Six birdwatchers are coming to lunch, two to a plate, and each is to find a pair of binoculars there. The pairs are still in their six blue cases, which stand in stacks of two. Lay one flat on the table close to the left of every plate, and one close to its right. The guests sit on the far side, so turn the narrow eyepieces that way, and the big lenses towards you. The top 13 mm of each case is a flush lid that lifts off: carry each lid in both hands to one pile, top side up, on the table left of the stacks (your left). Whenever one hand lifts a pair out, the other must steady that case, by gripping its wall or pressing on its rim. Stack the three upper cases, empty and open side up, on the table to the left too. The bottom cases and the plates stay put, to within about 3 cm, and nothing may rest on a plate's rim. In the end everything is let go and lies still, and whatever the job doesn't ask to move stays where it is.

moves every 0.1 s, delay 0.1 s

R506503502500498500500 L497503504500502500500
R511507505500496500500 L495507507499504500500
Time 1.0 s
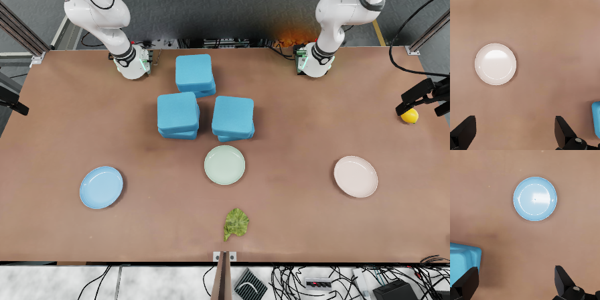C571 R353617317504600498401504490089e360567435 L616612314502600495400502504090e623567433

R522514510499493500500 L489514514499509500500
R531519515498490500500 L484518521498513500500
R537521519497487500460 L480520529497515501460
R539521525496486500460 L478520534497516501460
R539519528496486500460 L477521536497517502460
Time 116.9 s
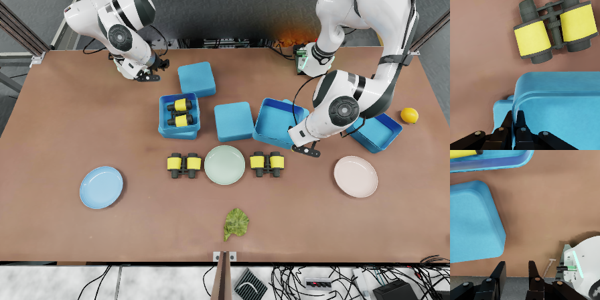C571 R417688422497588547400500494030e357565472 L573692332504598521405497531006e609575419

L511496500498503498495
L510496501498503498494
L509496501498502498495
L506496502
L503496502
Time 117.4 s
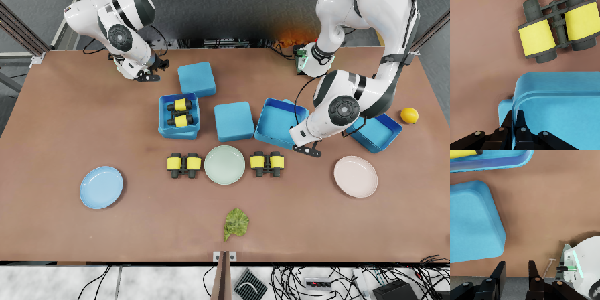C571 R417688422497588547400500494030e357565472 L575692332507598521406500533006e609574419

L501498501
L499499501
hold
L499502499
L499502499
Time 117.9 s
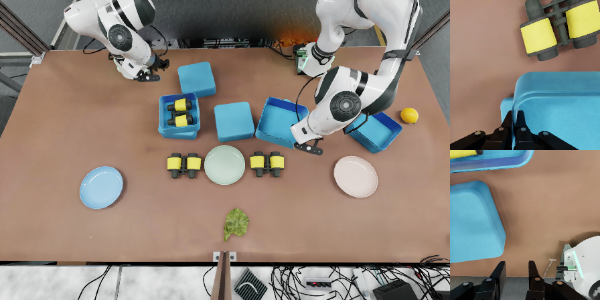C571 R417688422497588547400500494030e357565472 L575691333507598519406500534006e610573421

L500501498
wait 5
L513502496500501500494
L527503493500502500494
L540505491500503500494
L547506491501504501495
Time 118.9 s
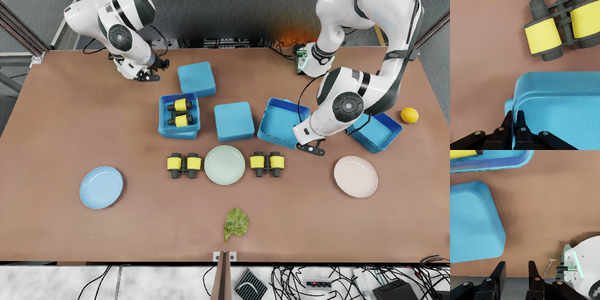C571 R417688422497588547400500494030e357565472 L579691331508598519406501535006e610573421

L549506492501504501494
L549506493501504501494
L547505493500504501494
L546505494500504501494
L546505494500504500494
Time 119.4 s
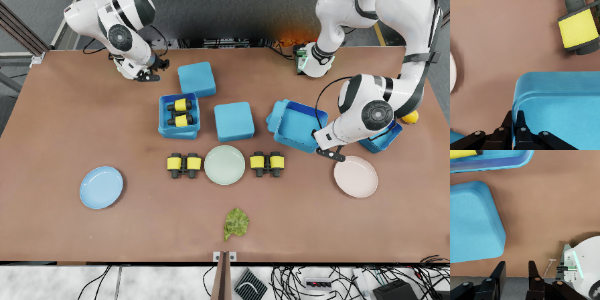C571 R417688422497588547400500494030e357565472 L597693327509598519408500539006e614573419

L546505494500504500494
L546505495500504500494
L546505496500504501494
L546506498500504501495
L547507500501504501494
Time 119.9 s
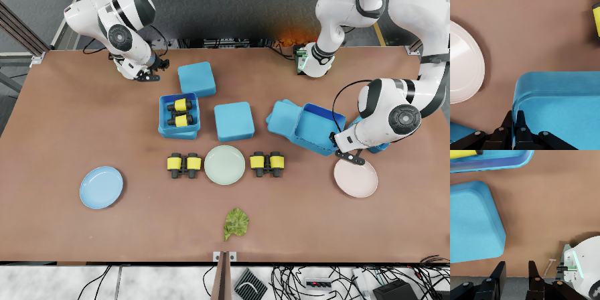C571 R417688422497588547400500494030e357565472 L615694324510598518410501544006e617573419

L547508503501504500494
L547508505501504500495
L546509507500504500495
L546509508500504501495
L546508509500504501494
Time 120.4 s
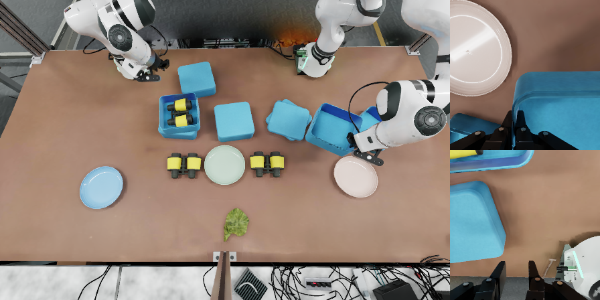C571 R417688422497588547400500494030e357565472 L633697325511598518412501548006e621573418

L546507510500504501494
L547506510500504500495
L546506510500504500495
L546506510500504500494
L546507510500504501494
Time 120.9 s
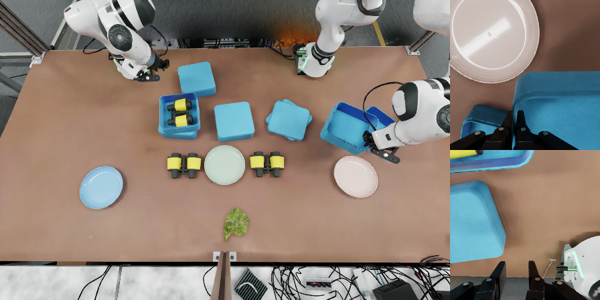C571 R417688422497588547400500494030e357565472 L651699327512598517415501552006e625573418

L546507510500504501494
L547508510501504501494
L547508509501504500494
L546509508501504500494
L544510507501504500494
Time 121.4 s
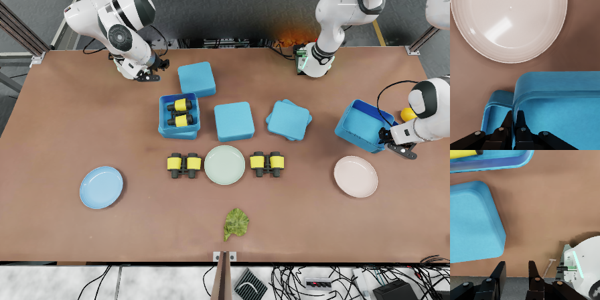C571 R417688422497588547400500494030e357565472 L668700330512598517418500557006e629573418

L543511507501504500494
L541510507501503500494
L539509507501503500494
L536508507501503500494
L533507506
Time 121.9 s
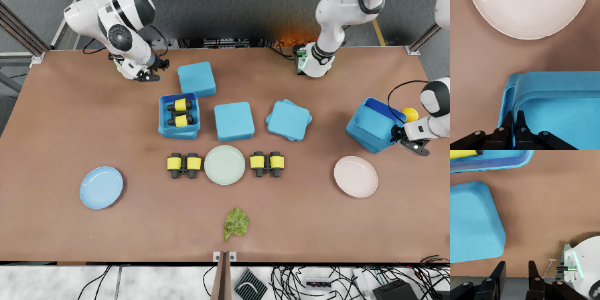C571 R417688422497588547400500494030e357565472 L683703334512598516420500560006e633574417

L532507506500503500494
L532506506
L529508505501502500494
L525510505501502500494
L518515502
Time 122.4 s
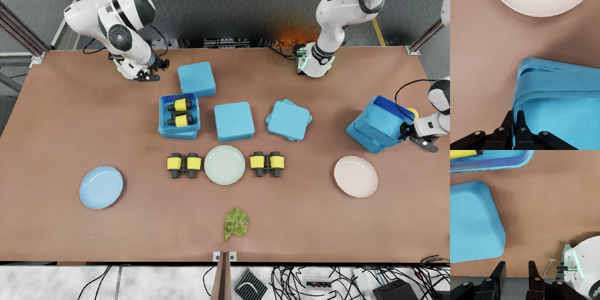C571 R417688422497588547400500494030e357565472 L694704337513598515422500563006e636575417

L512519500
L508517498
L505517498
L504516498
L504514498
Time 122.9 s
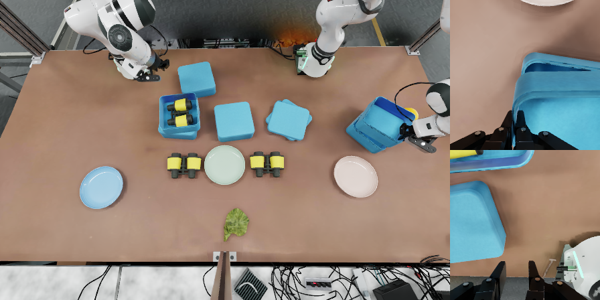C571 R417688422497588547400500494030e357565472 L697708337514598516423501564006e637577414

L503513498
L503513498
L503513498
L502513498
L502512499
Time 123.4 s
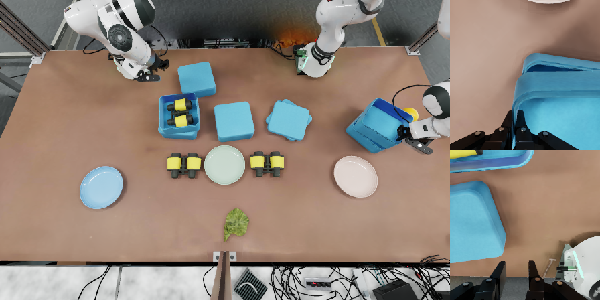C571 R417688422497588547400500494030e357565472 L697711337514598516423501564006e637578412

L502510499
L501508499
L501507498
L501506498
L501506498
L501506498
L501506498
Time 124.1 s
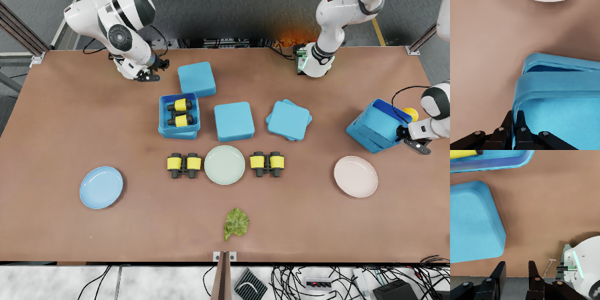C571 R417688422497588547400500494030e357565472 L697713337514598516423501564006e637578412

L501506498
L500504498
L499503498
L498503499
L498503499
